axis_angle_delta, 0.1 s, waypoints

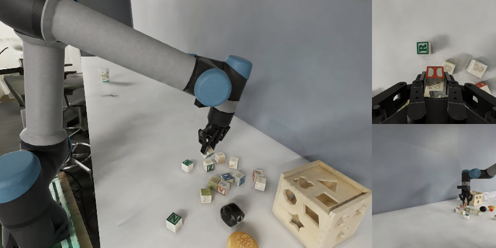R 515 -136 104, -17 18 -97, 98 7 -16, 28. Camera 94 -568 495, 54 71 -45, 80 -61 0

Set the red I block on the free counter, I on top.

position: 0.2 0.0 0.5; rotation: 0.93 -0.06 0.37 1.2; gripper: 0.0
